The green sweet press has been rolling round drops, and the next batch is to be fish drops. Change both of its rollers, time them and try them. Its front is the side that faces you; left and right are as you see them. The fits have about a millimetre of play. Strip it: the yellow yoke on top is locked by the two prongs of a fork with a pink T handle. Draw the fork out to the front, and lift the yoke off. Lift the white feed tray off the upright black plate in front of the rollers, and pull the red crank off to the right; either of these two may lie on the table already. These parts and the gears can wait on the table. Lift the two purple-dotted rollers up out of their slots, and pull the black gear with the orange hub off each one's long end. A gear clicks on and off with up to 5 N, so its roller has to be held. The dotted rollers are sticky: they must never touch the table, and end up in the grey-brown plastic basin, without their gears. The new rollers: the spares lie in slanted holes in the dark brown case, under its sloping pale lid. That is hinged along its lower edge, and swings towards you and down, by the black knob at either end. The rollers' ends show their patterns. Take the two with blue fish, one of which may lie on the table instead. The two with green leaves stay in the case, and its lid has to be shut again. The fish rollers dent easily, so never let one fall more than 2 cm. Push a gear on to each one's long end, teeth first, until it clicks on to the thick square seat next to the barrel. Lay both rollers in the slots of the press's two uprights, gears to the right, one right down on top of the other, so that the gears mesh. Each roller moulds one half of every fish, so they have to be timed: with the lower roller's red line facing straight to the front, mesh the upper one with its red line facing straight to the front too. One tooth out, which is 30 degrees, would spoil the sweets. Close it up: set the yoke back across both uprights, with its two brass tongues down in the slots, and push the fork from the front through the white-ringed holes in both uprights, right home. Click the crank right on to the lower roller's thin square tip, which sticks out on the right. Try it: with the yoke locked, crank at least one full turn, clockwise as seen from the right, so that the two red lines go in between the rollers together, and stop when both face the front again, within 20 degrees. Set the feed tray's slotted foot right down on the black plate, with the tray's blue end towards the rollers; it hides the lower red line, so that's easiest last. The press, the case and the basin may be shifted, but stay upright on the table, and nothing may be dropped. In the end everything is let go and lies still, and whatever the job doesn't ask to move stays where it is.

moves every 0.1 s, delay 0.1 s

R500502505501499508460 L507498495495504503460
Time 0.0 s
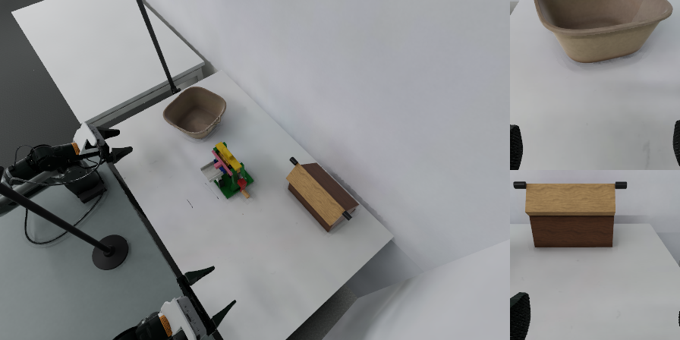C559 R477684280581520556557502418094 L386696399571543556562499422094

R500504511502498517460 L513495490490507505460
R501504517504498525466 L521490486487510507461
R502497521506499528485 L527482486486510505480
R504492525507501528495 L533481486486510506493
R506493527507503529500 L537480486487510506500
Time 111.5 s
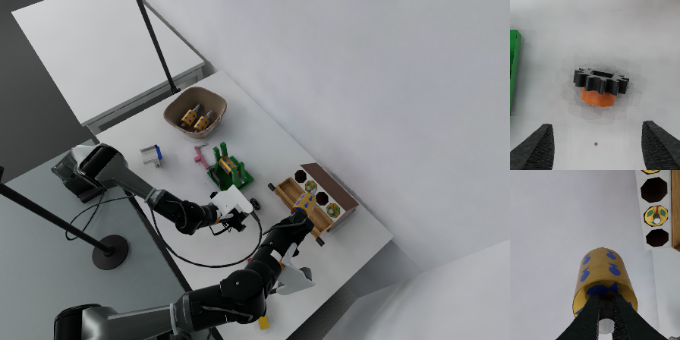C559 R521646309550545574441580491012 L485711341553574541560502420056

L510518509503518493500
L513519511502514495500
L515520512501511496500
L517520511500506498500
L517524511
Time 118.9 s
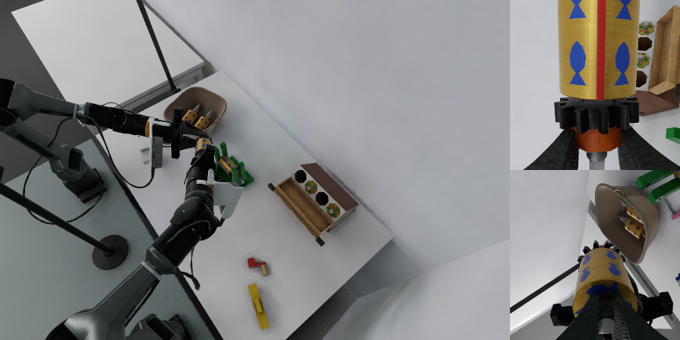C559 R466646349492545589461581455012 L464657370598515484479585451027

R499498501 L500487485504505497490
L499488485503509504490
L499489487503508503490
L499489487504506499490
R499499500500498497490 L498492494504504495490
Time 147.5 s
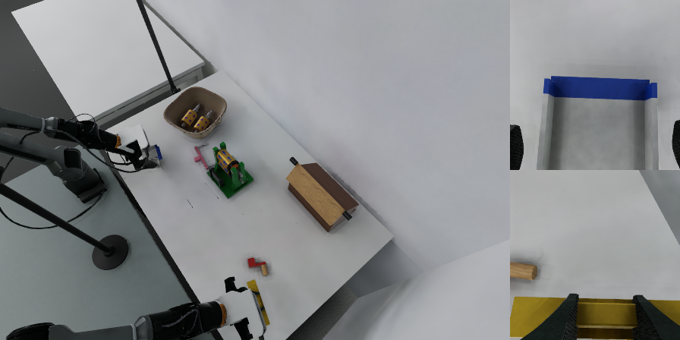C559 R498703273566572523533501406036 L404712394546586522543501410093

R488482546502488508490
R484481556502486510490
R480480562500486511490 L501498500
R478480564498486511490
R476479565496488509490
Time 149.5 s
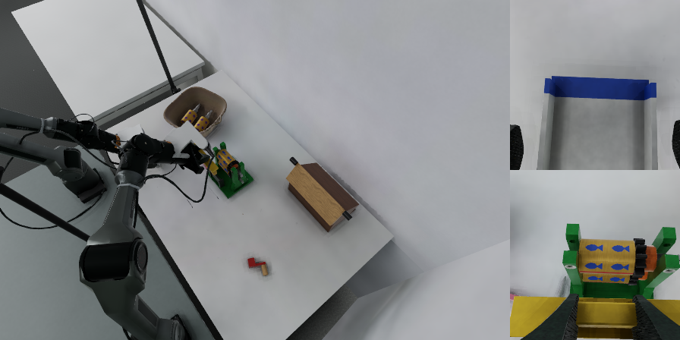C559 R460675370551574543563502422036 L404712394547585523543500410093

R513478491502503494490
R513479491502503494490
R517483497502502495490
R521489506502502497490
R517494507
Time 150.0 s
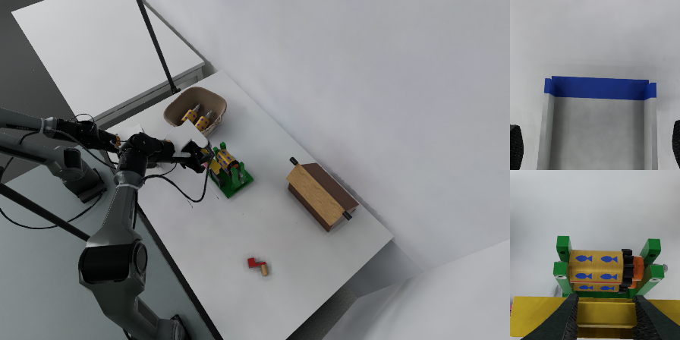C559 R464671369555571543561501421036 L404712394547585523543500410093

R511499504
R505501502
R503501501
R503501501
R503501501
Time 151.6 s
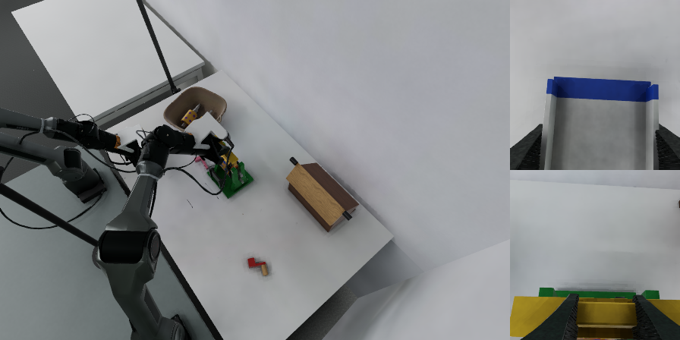C559 R477676377557570543561498421036 L404712394547585523543501410060

R498508504 L500488500
R496508502 L500475500
R497508500 L502469503
R498508499 L505469506500498502490
R499505500 L510477512499494504490
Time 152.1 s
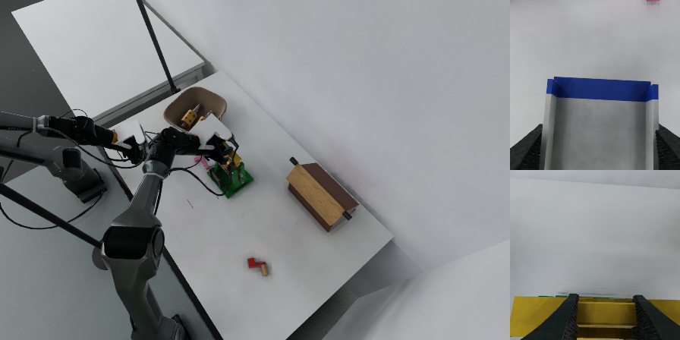C559 R477679379556570544562499422036 L405704394548585524543501410060

R500504500 L514482517499491506490
R500503500 L522485525498484506490
R501505501 L528485530498479507490
R501506501 L532480531497472504490
R500508500 L532475530497468501490
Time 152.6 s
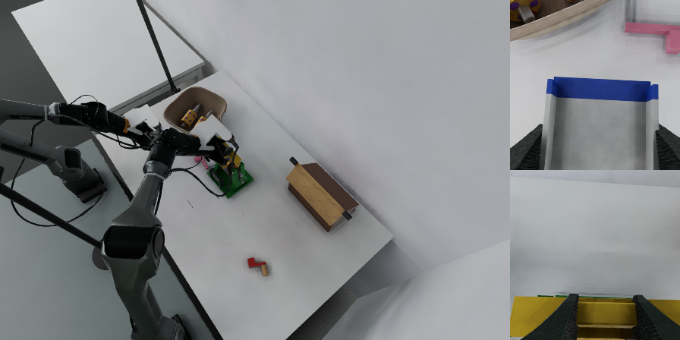C559 R477679379556570544562499422036 L414697402538588529559501419060

R500510500 L529471529498465496490
R499512499 L526469529500464494490
R500511499 L525471532503465490490
R501511498 L525473535506467488490
R502510497 L523481535509474488490
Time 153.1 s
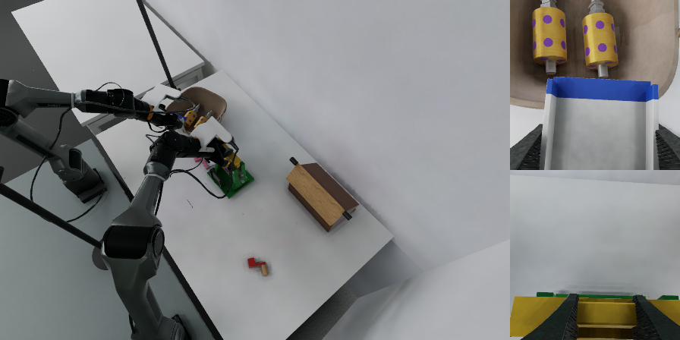C559 R477682379556570544563499422036 L431687413530585544591489459060

R502507497 L521486534510481489490
R502506497 L511489524509489494490
R502507497 L504488515507495497490
R502506498 L498486510506498499490
R501504498 L496486508506499500490
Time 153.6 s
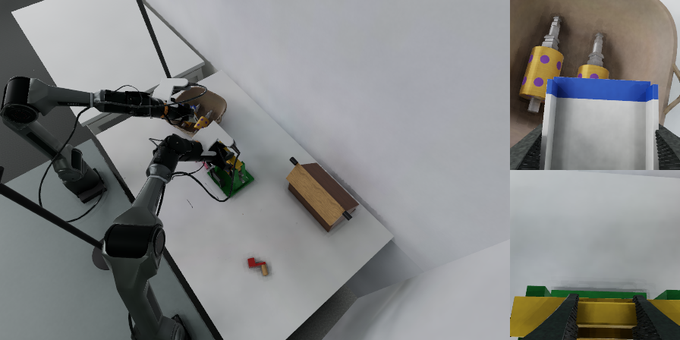C559 R477685378556570544563499422036 L437687420530580552595482474060

R501502498 L496486508506499501490
R501502498 L495487507505499501490
R501502498 L495488506504499501490
R501502498 L495491504503499501490
R501502498 L496494503
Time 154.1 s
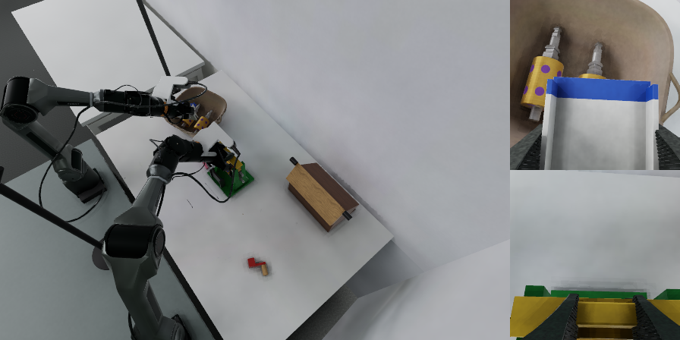C559 R477686378556570545562500422036 L437685421530578555595483473060

R501502499 L497496502
R501502499 L498498500
R501502499
R501502499
hold
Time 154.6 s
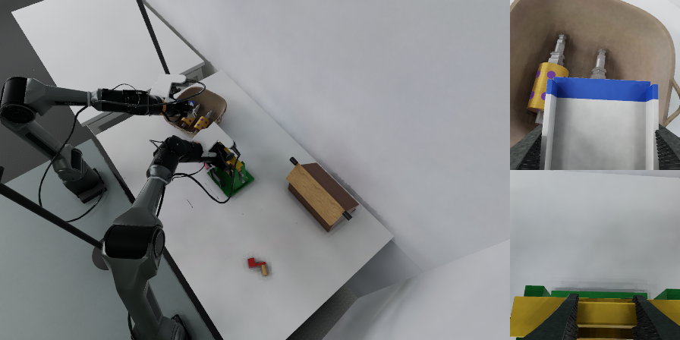C559 R477686378556569545562500422036 L437684422529577556595483473060

R501502499
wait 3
R501501499499501500535
R500501499499501500535
R499501499499500500525
R496500500499500500506
R495500500
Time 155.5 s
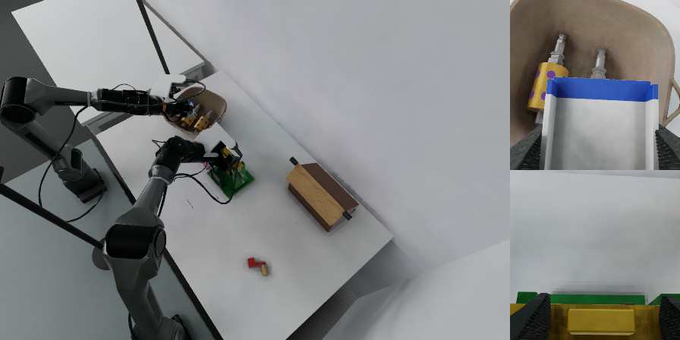C559 R479686378556569545562500421070 L437684422529577556595483473060

R496500500
R496500500
R489492493
R482483487
R480478480499501501500
R481473477500502502500
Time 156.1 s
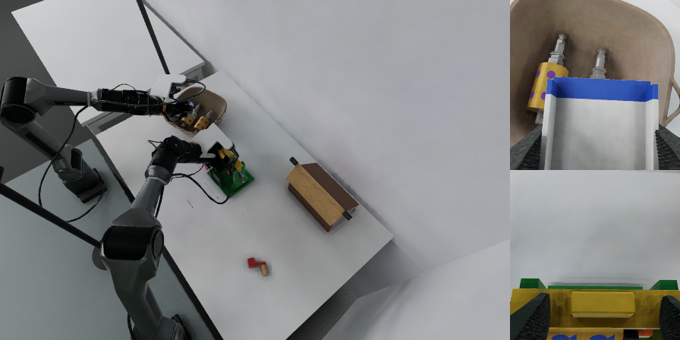C559 R474684375556571542561499421070 L437684422529577556595483473060

R490478474501505506500 L509499489498505496490
R498487471500508509500 L519498478497509492490
R505498469500511513500 L524501457494514491490
R510505469499513514500 L526505440492516492490
R517513461499518519500 L519511429491516498490
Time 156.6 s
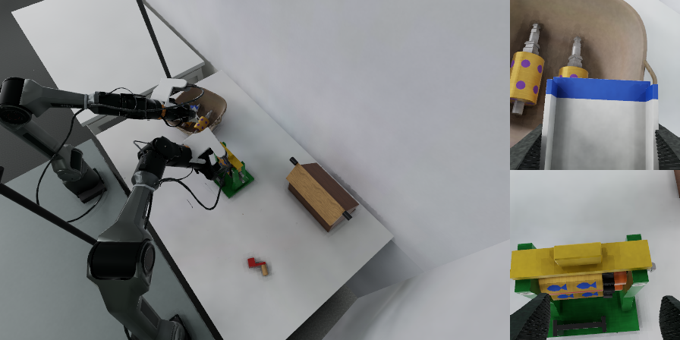C559 R471680366551577538553506415070 L441684414538577551591478464060

R521518454500523523500 L513515426492515503490
R524521447500528527500 L510518425495516506490
R524523445500531528500 L507520426499517508490
R523524446501533528500 L513520431502520506490
R521525447501534527500 L519519435505523504490
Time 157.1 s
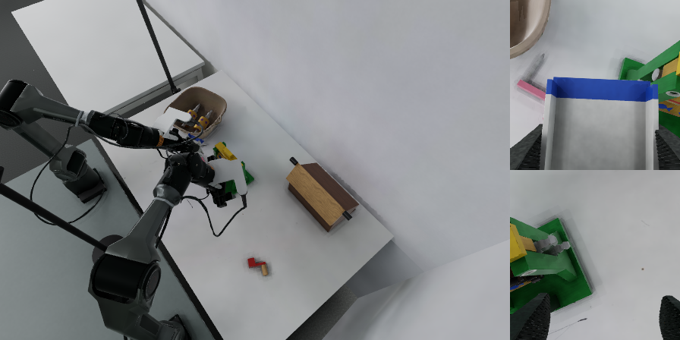C559 R481688343532593520511517402070 L446689380547581535578480441060

R519525448502535527500 L523513449506522500490
R518524449502535526500 L525508458505519497490
R516524451503536526500 L519503475502512497490
R514523453504537526500 L512501487500506498490
R513523455505538525500 L507500495
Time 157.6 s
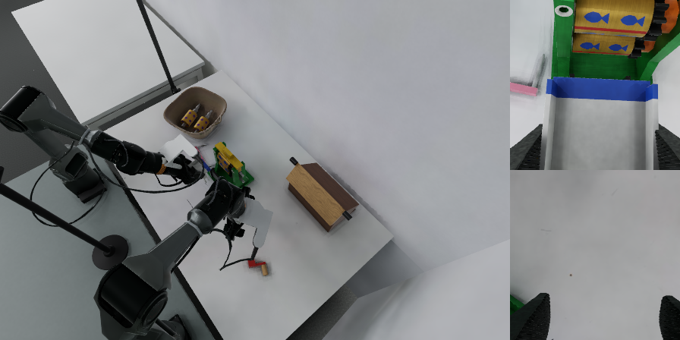C559 R490697321508599513457516411070 L452693366554579528563484424060

R511523456506538525500 L505500497
R510522459507538524500 L505500497
R509521461508539524500 L505500497
R509520464509539522500 L510503503
R508520466509539522500 L514506509
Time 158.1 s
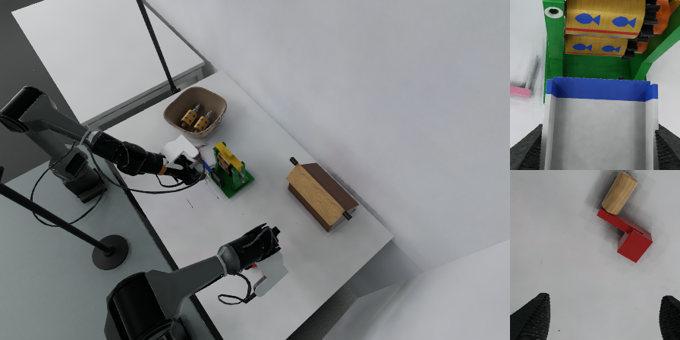C559 R497704302492597522416505446070 L453693365555579528562484424060

R505518474509533519500 L511505509
R503516481508527516500 L506503506
R499512493507517512500 L502500502
R496508501505510509500 L501499501
R494507506504506507500
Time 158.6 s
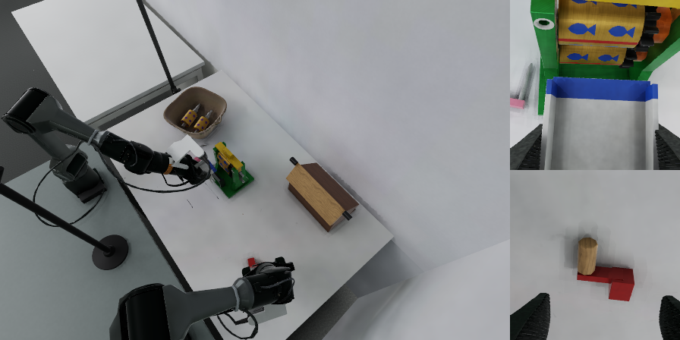C559 R501707292488594531403496474070 L456695367554579527562484423060

R493506506504504507500
R493506506504504507500
R492506506504504507500
R493505505503503506500
R495502504502502504500
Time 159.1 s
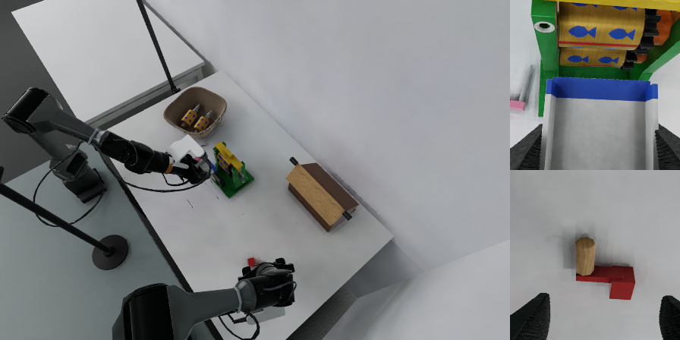C559 R500709293485593534403493478070 L456695367555579527562484423060

R497501502
R498500501
R498500500
R498500500
hold
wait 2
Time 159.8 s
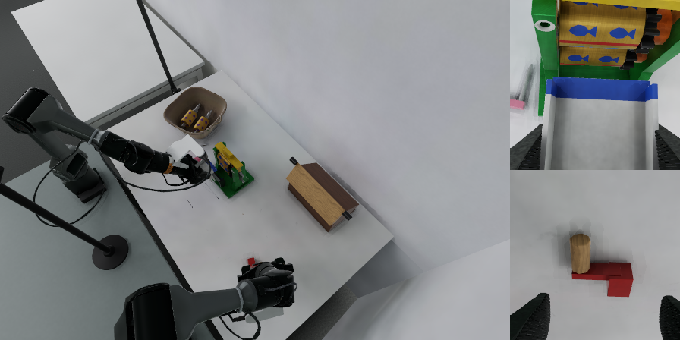C559 R499709294484592535403492478070 L456695367554579527562484423060

hold
hold
R498509504 L507501505498496500490
R496518508 L513503509496493501490
R496526511 L513505511497494501490
R498528514500501498500 L509507510499496502490
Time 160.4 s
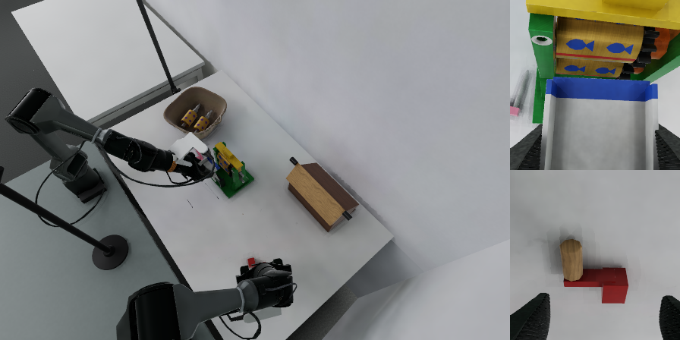C559 R497713295482592535403489480070 L460695369554580527566480427060

R499527514 L504506507
R500527514500501497500 L503505504
R502517510500500497500 L501505503
R503509506500499497500 L500505502
R503502503500499497500 L499506501
